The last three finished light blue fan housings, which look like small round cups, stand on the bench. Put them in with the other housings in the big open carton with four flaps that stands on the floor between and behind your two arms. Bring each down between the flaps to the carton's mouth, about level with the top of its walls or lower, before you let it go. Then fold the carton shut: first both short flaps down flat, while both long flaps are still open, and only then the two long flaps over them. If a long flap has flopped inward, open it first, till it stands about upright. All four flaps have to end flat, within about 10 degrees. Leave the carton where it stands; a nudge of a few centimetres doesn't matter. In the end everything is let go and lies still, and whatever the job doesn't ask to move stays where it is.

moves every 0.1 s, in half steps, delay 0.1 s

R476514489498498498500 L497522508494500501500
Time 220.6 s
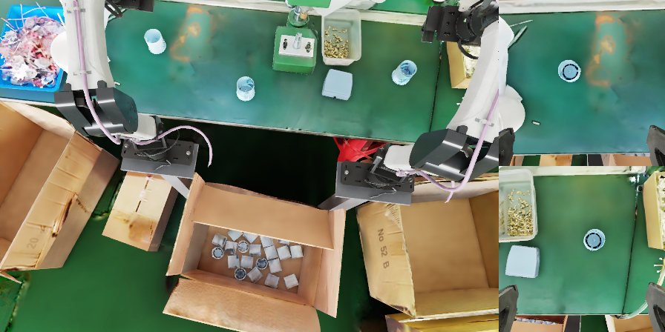C576 R609673372503589546600501491090 L433674395506589545599499489090

R455528478496496499500 L495546519486500502500
R439536468494494497500 L490572530480500503500
R441530468497496496500 L489584536476500503500
R458520476499502494500 L488570532482502504500
R463522479499504494500 L488566532482502504500
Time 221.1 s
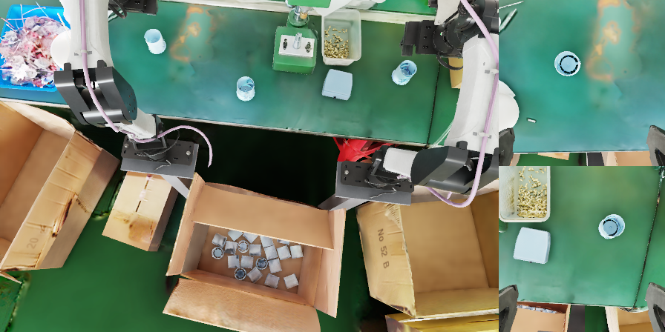C576 R598680367500591542600501498090 L432685399506594534599497490090

R463522481499504494500 L489566534482502504500
R467522482499504496500 L488564530482502504500
R469520480499504496500 L488572530480502505500
R469520480499504496500 L488576528478502505500
R471518482 L489568526480504505500
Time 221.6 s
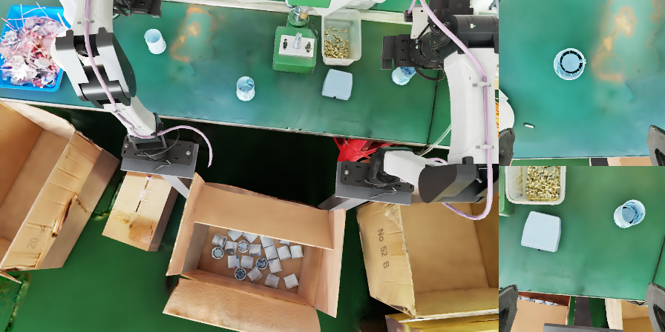C576 R589686363501592538600499501090 L430698405505598522599498490090

R467520482499504496500 L488574528478504505500
R465522481499504496500 L488574528478502505500
R474518485499506496500 L489556522484502504500
R471520482499506496500 L489548524486502504500
R467522480499506496500 L489540526488502504500
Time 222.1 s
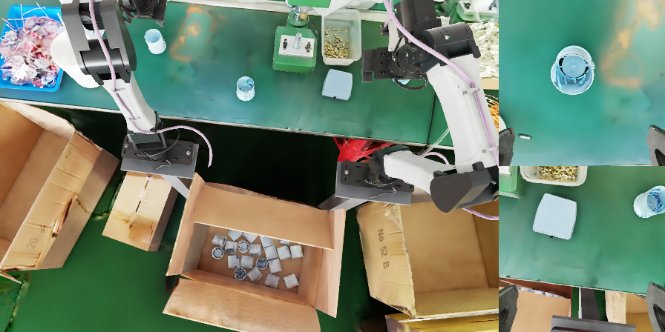C576 R580691359501594535600498505090 L428714410503600507599498490090

R456530474499502496500 L490540528486504504500
R456532472499502496500 L491542521486504504500
R460532471499504496500 L493524511490502503500
R459530469501504496500 L495506505
R459532467501504496500 L497494505
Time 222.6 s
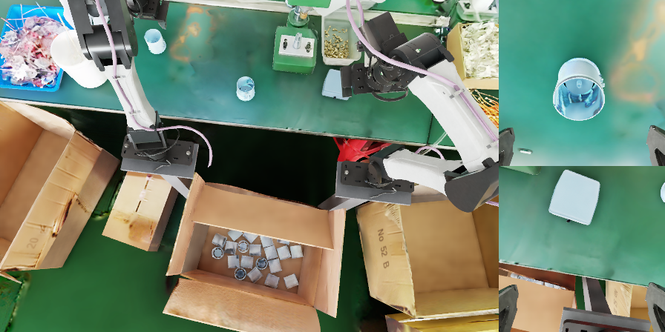C576 R569698352501595530599496511090 L427723414502600500599498490090

R461534467501502494500 L496494503
R463534467501502494500 L498496500
R465536467501500494500 L498498498
R464538463501500494500
R466540460503498492500 L499500496
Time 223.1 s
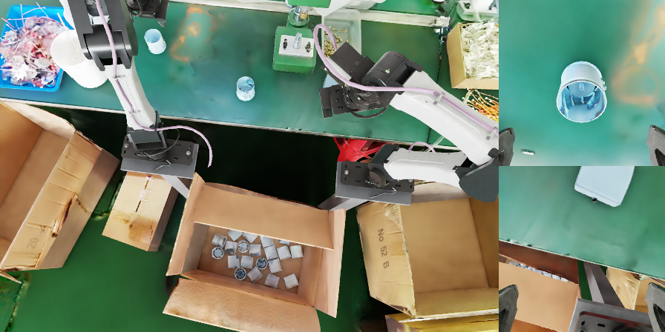C576 R559706343501596528598494519090 L427722415501600501599499490090

R468540458503496492500 L499500494
R470540458503496492500 L499500494
R472538457505496493500 L499500496
R474538455505494493500
R475538453507494491500
